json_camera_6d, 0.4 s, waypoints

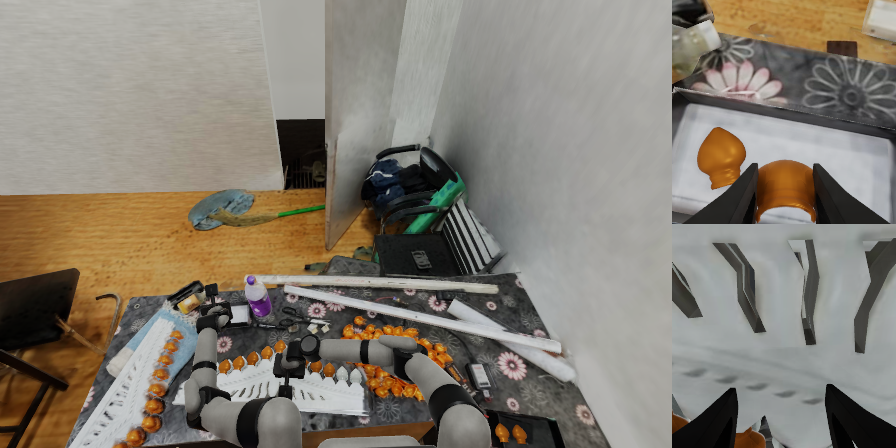R -151 513 1092, -2 69 73, -100 -4 2, 48. L -445 327 1231, -19 4 98, 96 -20 20, 29. Camera 1213, 1 -69 -73
{"right": {"position": [-0.151, 0.513, 1.092], "rotation": [-0.043, 0.726, -0.686, -0.999, -0.044, 0.016], "gripper": 0.048}, "left": {"position": [-0.445, 0.327, 1.231], "rotation": [-0.204, -0.979, 0.000, 0.960, -0.200, 0.197], "gripper": 0.029}}

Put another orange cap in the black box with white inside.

{"right": {"position": [-0.147, 0.514, 1.094], "rotation": [-0.042, 0.722, -0.690, -0.999, -0.036, 0.024], "gripper": 0.048}, "left": {"position": [-0.448, 0.329, 1.239], "rotation": [-0.200, -0.979, -0.036, 0.957, -0.203, 0.205], "gripper": 0.022}}
